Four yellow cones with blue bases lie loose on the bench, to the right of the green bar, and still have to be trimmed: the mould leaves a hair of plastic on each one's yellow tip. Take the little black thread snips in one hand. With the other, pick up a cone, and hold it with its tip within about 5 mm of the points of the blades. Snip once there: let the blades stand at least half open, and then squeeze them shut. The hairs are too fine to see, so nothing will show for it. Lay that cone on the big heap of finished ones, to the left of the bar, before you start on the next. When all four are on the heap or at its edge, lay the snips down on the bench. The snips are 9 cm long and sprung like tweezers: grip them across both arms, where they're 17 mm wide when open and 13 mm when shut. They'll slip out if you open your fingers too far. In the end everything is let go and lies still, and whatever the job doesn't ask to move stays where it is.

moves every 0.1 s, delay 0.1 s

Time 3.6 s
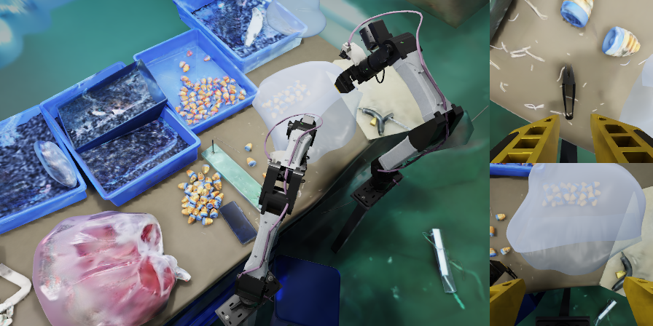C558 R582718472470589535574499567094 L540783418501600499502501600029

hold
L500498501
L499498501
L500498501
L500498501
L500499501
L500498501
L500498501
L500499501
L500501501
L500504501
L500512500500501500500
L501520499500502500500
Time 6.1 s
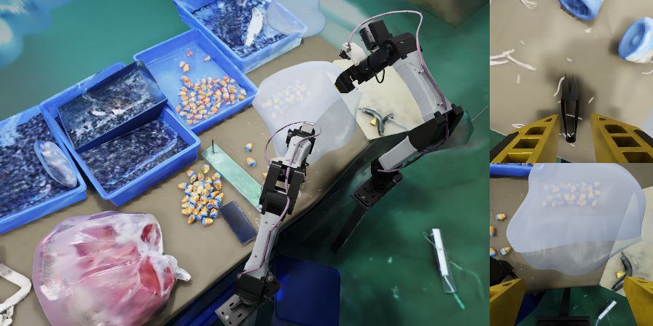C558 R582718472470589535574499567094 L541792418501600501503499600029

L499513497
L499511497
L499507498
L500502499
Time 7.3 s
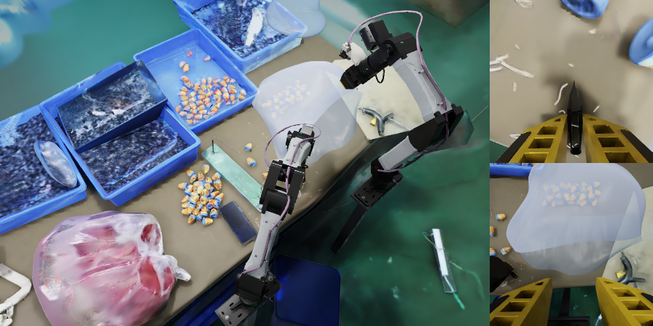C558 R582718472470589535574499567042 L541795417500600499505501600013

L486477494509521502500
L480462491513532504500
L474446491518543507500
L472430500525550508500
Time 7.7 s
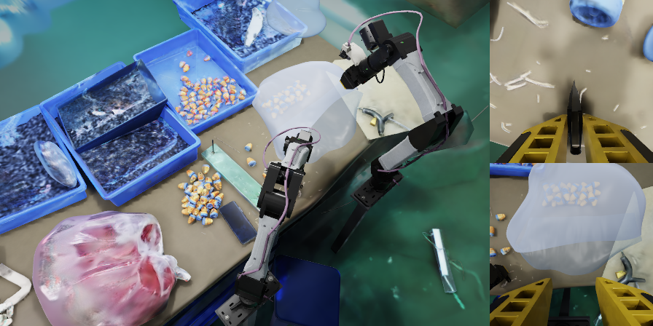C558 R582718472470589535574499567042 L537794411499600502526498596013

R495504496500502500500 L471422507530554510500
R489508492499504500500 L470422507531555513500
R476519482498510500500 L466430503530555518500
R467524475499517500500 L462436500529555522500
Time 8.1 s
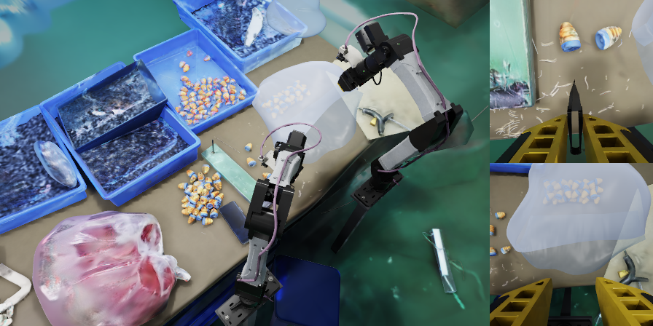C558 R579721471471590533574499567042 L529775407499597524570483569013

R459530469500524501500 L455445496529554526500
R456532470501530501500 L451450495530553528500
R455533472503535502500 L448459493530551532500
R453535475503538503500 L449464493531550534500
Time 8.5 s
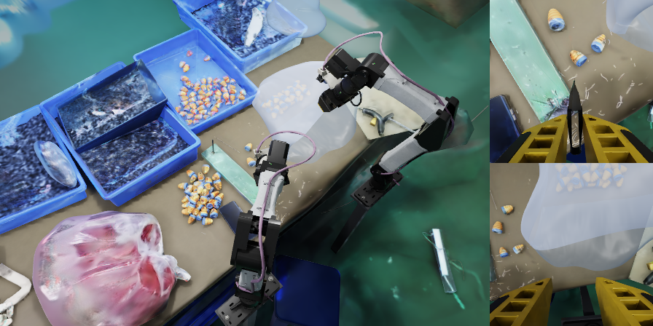C558 R564733456478592532581499559042 L514765400498590544597492522013

R453540476504539503500 L450470493531550537500
R454541476505539503500 L451472494532549539500
R456544476506538503500 L452473496532548542500
R458545477507537504500 L454472497533548545500
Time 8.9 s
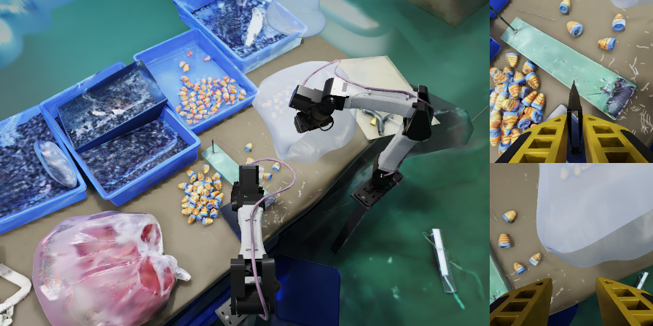C558 R547748444491593536594496534042 L495765390495579562595522480013

R461543481508535505500 L456471498533546548500
R464539484509532506500 L458471497533544550500
R470535488509528506500 L465470499532540548500
R475532490508525506500 L470468500530537547500
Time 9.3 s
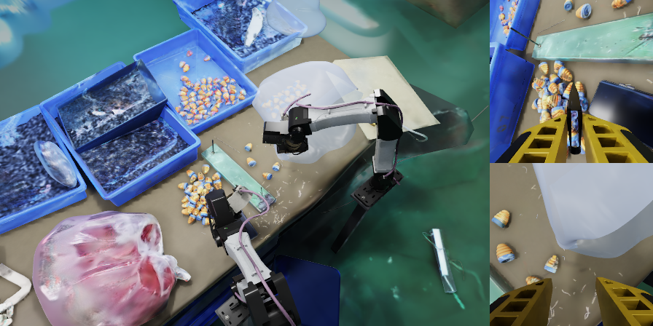C558 R535766435503591541600494506042 L478768382493564577569559458013

R481527493508521505500 L476467503528532543500
R484523495507518504500 L480468504526528540500
R488518496507514502500 L485471504522523534500
R490514497507511501500 L487472504520519530500
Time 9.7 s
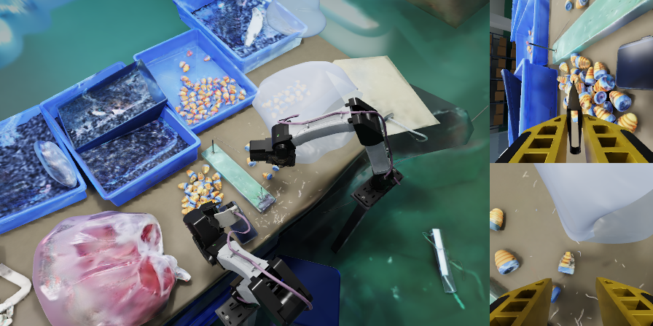C558 R528777430508590543599498487042 L469768379495548587536583456013

R494509499506508500500 L490471505518515526500
R496506500506506500500 L492473504515512521500
R499502502505505499500 L495475504513509517500
R500500503505503498500 L496477504511507513500
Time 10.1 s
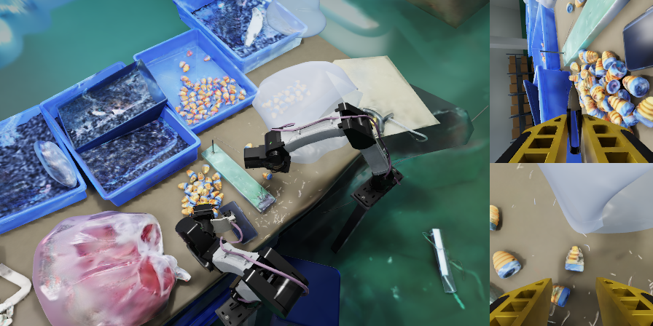C558 R525782428509589544598500479042 L465767378497539592515591462013

R502498503504502498500 L498479504509505510500
R504498503504501497500 L499480504508504507500
R504497503504500497500 L499481504507503506500
R504497503504500497500 L498482504507503505500
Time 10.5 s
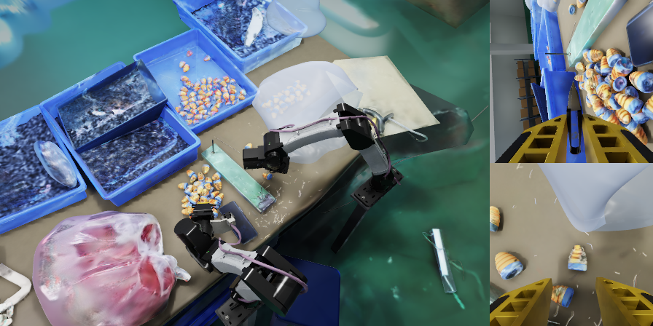C558 R524782428509589544597501477042 L465766378498536593509593464013

R504498503504500496500 L498482503506503505500
R505499502503500496500 L498484503505502505500
R505499501502500497500 L498487503504501504500
R504499501 L498489503503501503500
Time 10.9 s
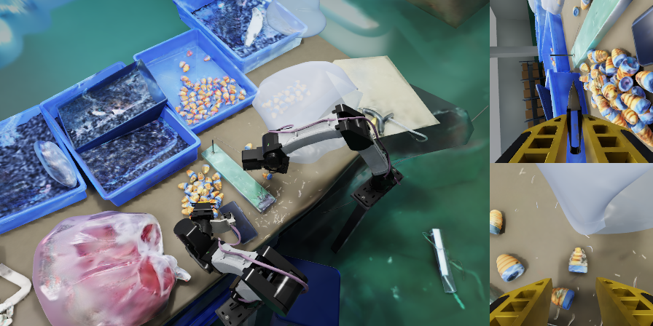C558 R524782429511588547597501477042 L465763378499533595506594467013

R503499500 L498493502
L498496501
L498497501
L498498501
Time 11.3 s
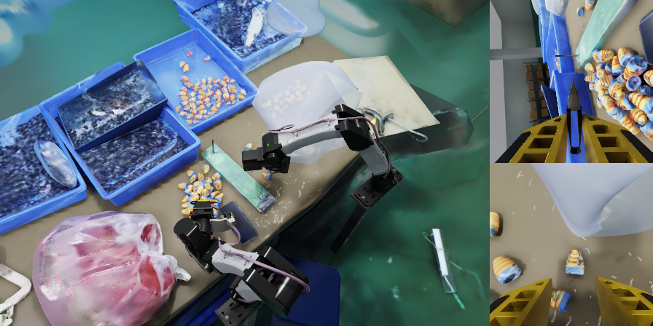C558 R525781429512587548597499477042 L465762379500531595504595470013

hold
hold
hold
hold
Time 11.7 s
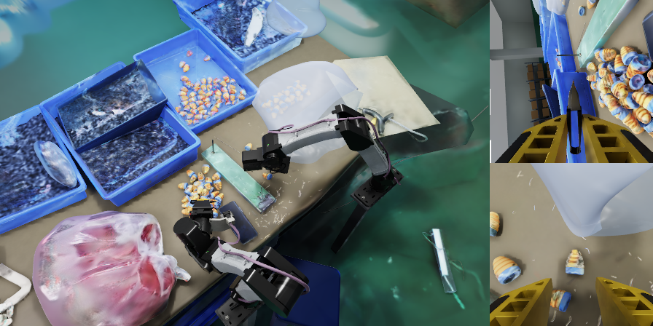C558 R525782429512587548597499477042 L465761379500530595503595470013

hold
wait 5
R499502502 L500502499500499499504
R500505504499501501500
R500512505500502501500
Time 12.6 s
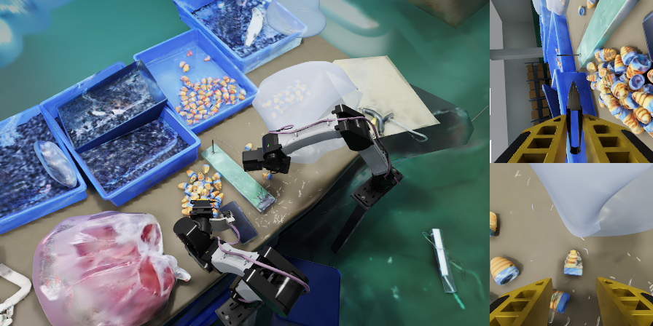C558 R526782429513587548597499477042 L465761379500530595503595470014

R499518507499503501500
R498523507499503502500
R499527508500503501500
R499528507500503500500
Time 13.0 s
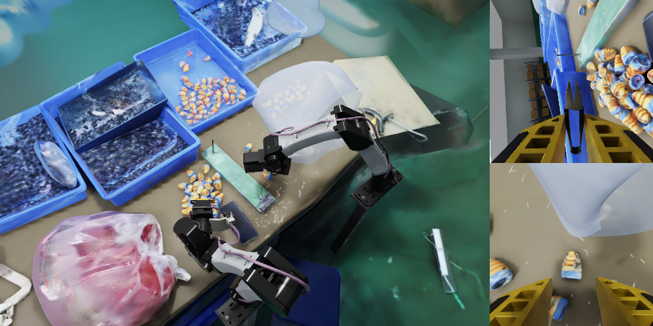C558 R527785430512587548597499476042 L465761379499530595504595470016

R498526506
R497521506
R498517506 L501502499
R498514506
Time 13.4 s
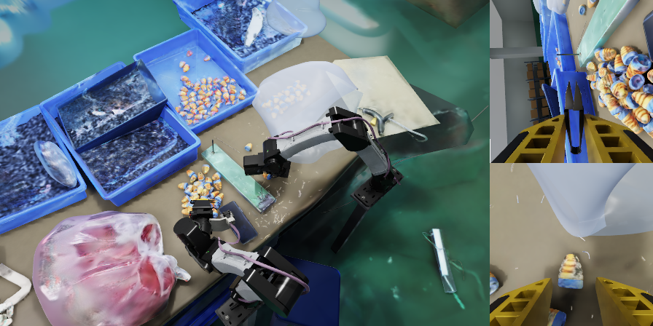C558 R527791430513587548597499475042 L465761379499530595504595470016

R500513506
R500512505
R501511505
R501510505
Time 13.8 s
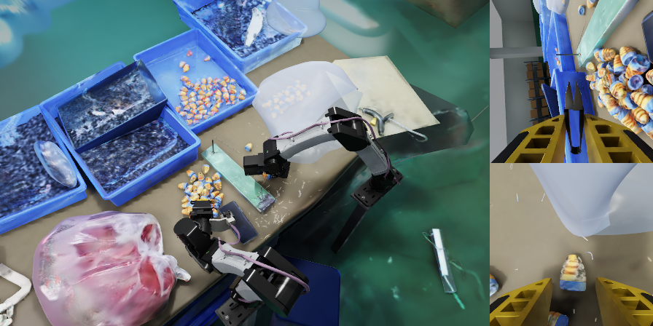C558 R526792430512587548597500475042 L465761379499530595504595470016

R501509505
R501509505
R501508504
R500505503
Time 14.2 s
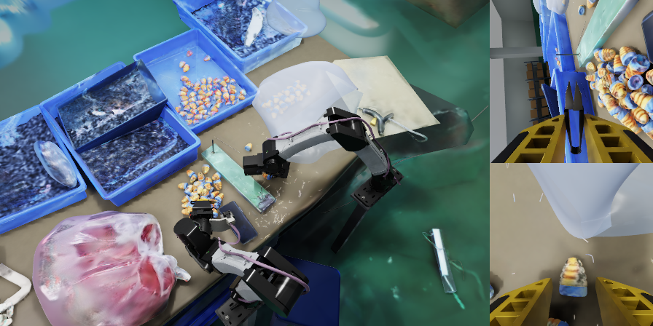C558 R527793431513587547597499474042 L465761379499530595505595470016

R499501501
hold
hold
hold
R500499500499500501475
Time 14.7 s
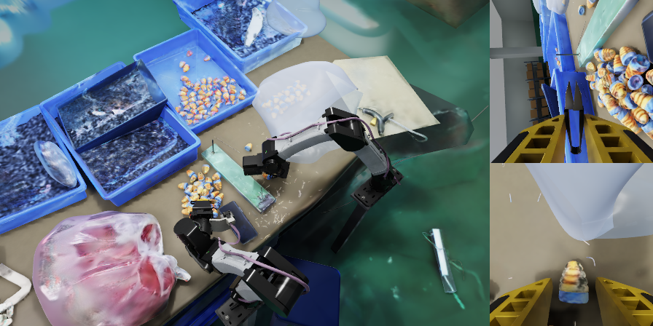C558 R527794432514587547596499474042 L465761379499530595505595470016

R500499500499500501475
R500499500499500500487
R500499499500500500492
R500499499500500500492
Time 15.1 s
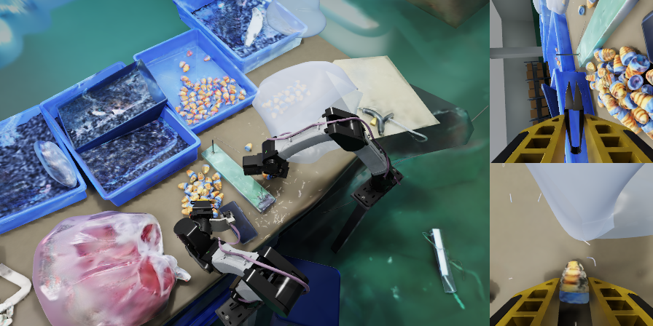C558 R526794432514587547596499474025 L465761379499530595504595470016

R500499499499500500492
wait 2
R498494497497496499490
R496490495495491498490
R491476487489478497490
R485462479484466496490
R478448471481454496490
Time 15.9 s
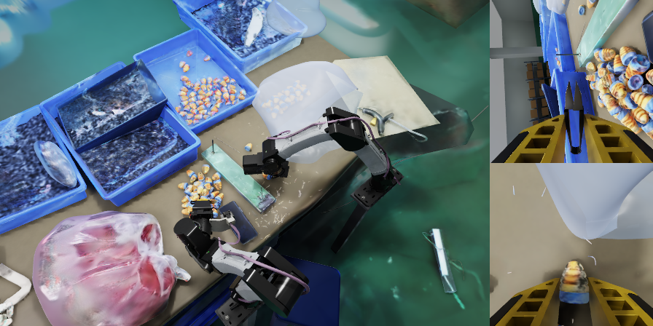C558 R526793431512589544598494484025 L465761379499530595504595470016

R473439467480446497490
R470440463481440499490
R472444459483437499490
R472450454486435502490
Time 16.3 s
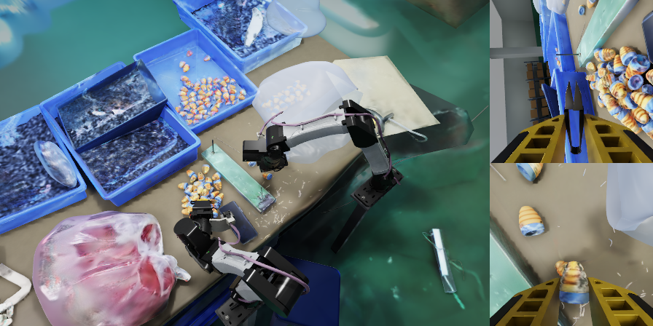C558 R518778424497596528595494531025 L465761379499530595504595470016

R470453449488434505490
R466457446490433509490
R462459445492434513490
R459466445495435517490
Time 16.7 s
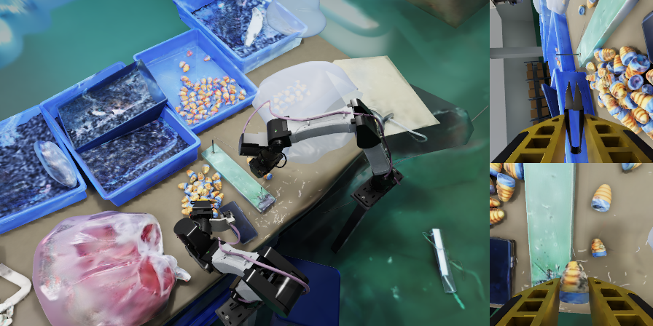C558 R509768412483598509561503579025 L465761379499530595504595470016

R456473445497437520490
R455483448499442521490
R453488451500447523490
R456495456501454522490
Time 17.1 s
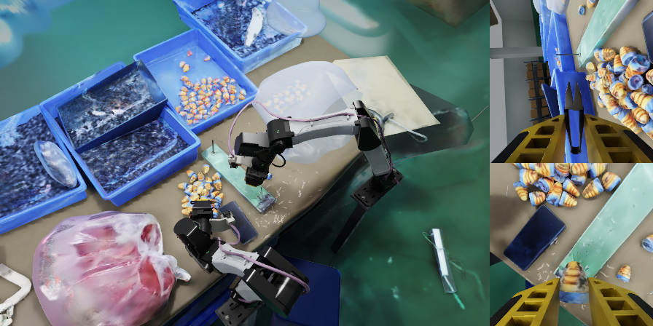C558 R499761399469595492508511599025 L465761379499530595504595470016

R459497459501459522490
R462495463501465521490
R465493466501469520490
R469493470500475518490
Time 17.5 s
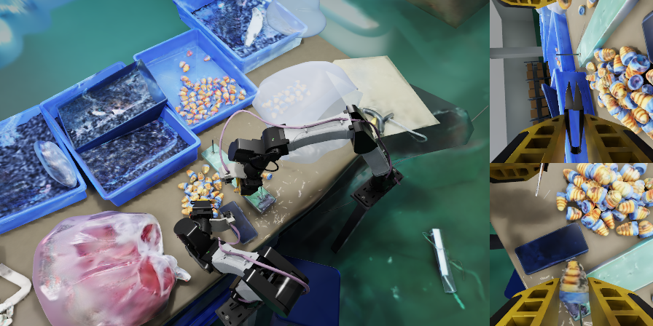C558 R491763391462590481471508595025 L465761379499530595504595470016

R472492473500479517490
R476490476499483515490
R479490479499486513490
R482492481498489511490
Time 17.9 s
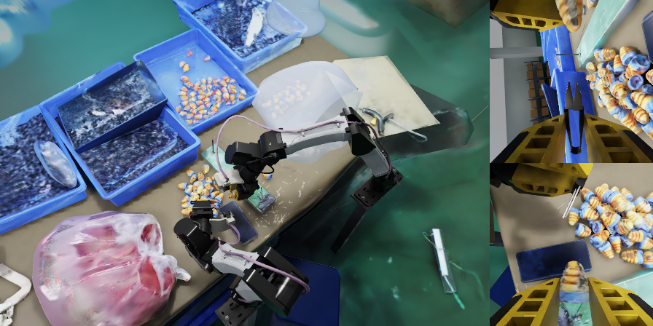C558 R486764387457587476455502589025 L465761379499530595504595470016

R485494483498491509490
R487493484498493508490
R488494485498494507490
R489494485497495506490
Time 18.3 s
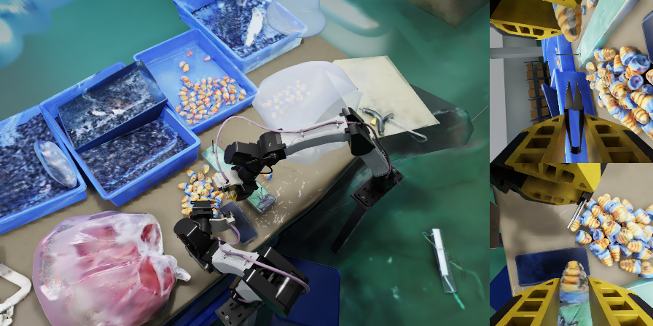C558 R484763386455585474451500587025 L465761379499530595504595470016

R490495485497495505490
R492495487498496505490
R493494491498497504490
R495494496499499503490
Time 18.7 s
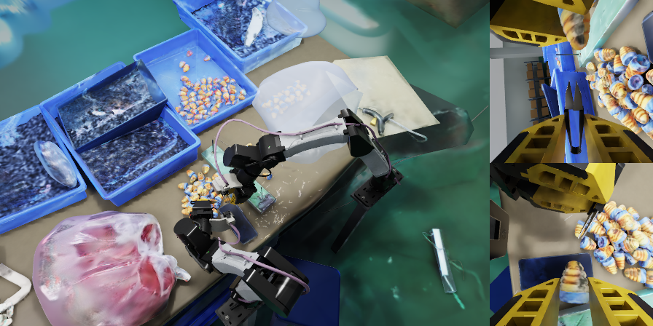C558 R483763382453584471448500585025 L465761379499530595504595470016

R497495500
R499498501
hold
hold
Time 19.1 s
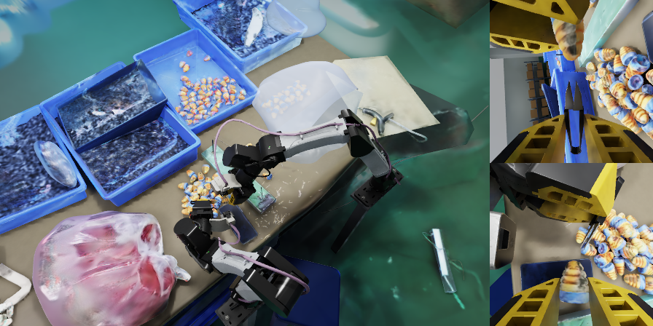C558 R482762381452582470447500585025 L465761379499530595504595470016

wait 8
R500500501
R499500501
R497500501
R495501500
R495503502
R495505504
R496505504
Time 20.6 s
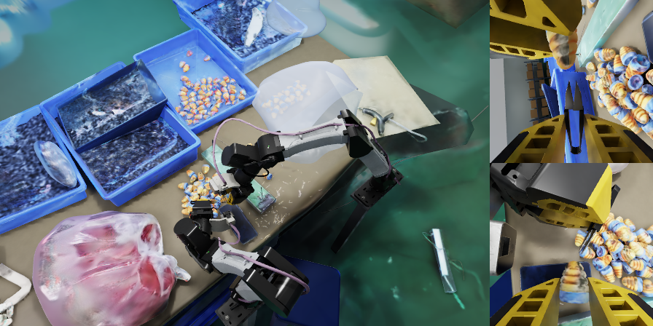C558 R480761381451582470447499585025 L465761379499530595504595470016

R496504502
R498503503
R498503503
R498503503
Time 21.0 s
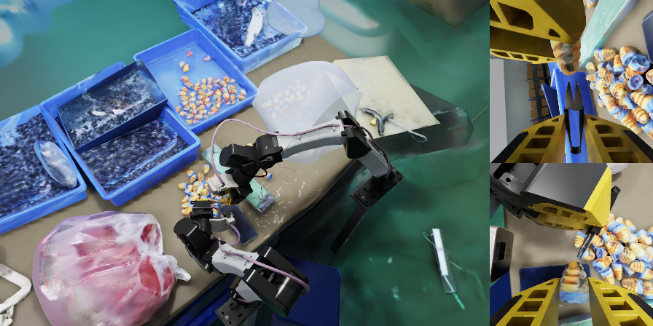C558 R479761381451582470447499585025 L465761379499530595504595470016

R498504503
R499504503
R499504503
R499504503
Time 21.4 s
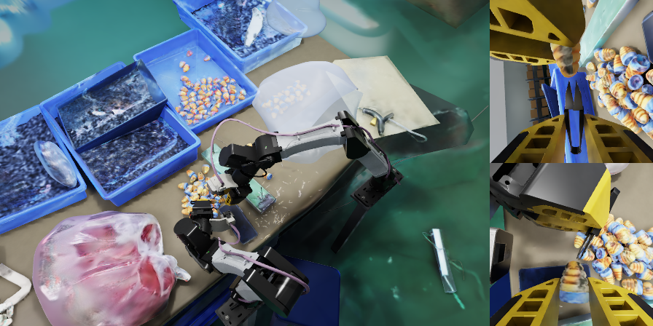C558 R479761381451582470447499585025 L465761379499530595504595470016

R499504503
R500503503
R500501503
hold
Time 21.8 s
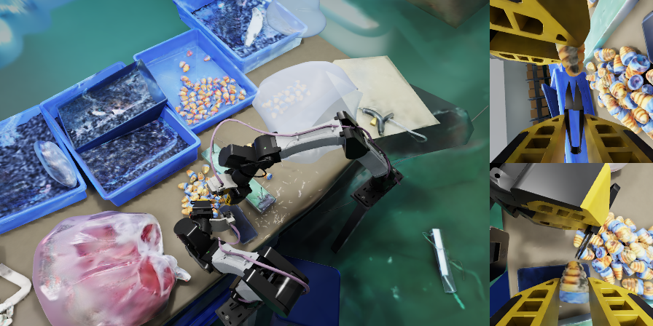C558 R479762382452583470447500585025 L465761379499530595504595470016

hold
hold
hold
L500500500499500500494
L500500500500500500494
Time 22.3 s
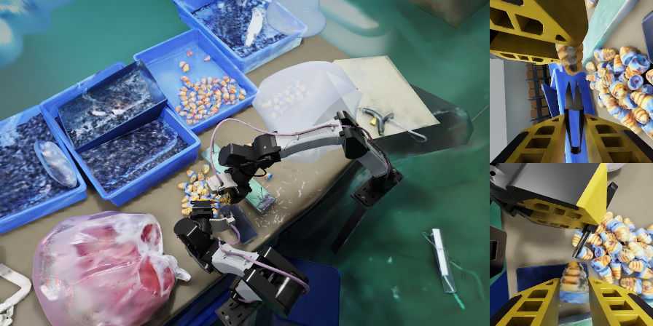C558 R479762382452583470447499585025 L465761379499530595504595470016

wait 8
R501500505500503499490
R503501511500505498490
R497507528500511495490
R491512543501517493490
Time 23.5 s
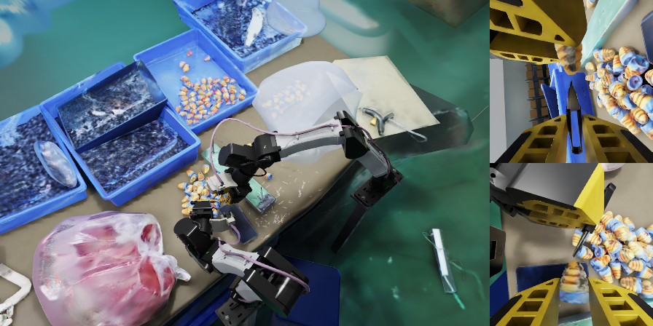C558 R479762383452583471448500585025 L465761379499530595505595470013

R483520555502523491490
R481529559502526490490
R485537551502526489490
R490541543502524489490
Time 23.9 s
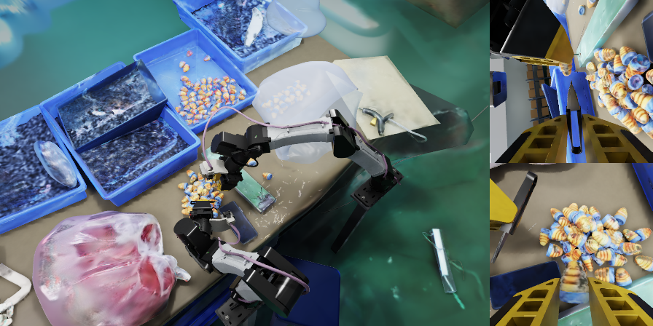C558 R473765396451585479462501593025 L465761379499530595504595470013

R493539533503522491490
R494535527503520493490
R495530522503518495490
R495526520503516497490
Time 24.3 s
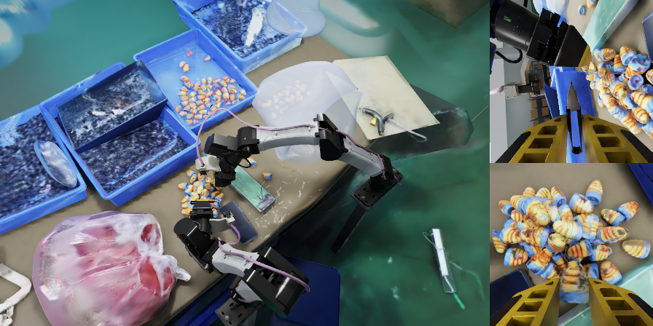C558 R469779408457590490483502599025 L465761379499530595504595470013

R496521517502514498490
R496517516502513499490
R495513513502511500490
R495510512502509501490
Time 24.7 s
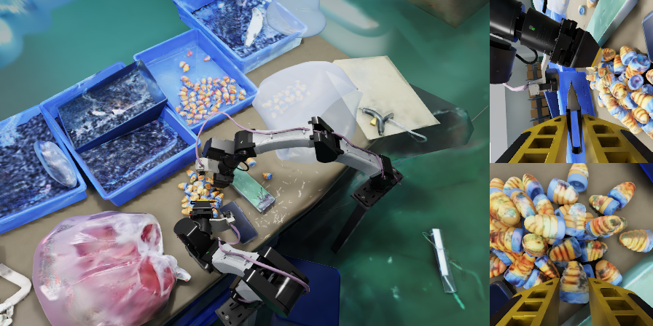C558 R469785411460591495493502600025 L465761379499530595504595470013

R495507510502507501490
R496505508502506501490
R497505508502505501490
R497505507502504501490
